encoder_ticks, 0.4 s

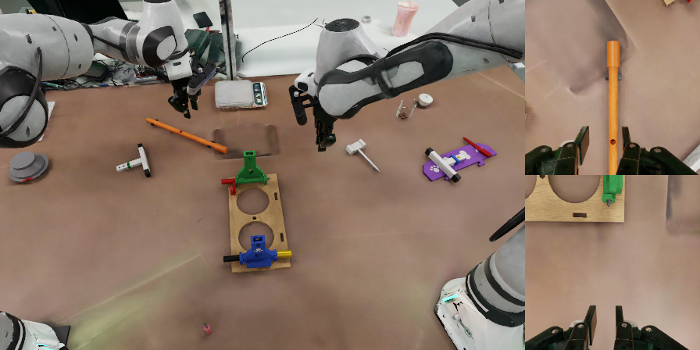R joints 20 5 14 -129 -2 133 -55, 436 -228 162, 0 0 -100, 100 2 0, 24. L joints -26 45 -6 -73 3 119 92, 651 149 135, -2 -4 -100, -84 54 -1, 39. Camera -202 3 857, 62 -6 -79, -10 -99 0
2270,2104,2206,577,2022,3566,1426,24,1752,2556,1982,1217,2078,3401,3096,39

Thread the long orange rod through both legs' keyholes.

2270,2105,2206,577,2022,3566,1426,24,1757,2569,1986,1225,2101,3400,3108,38
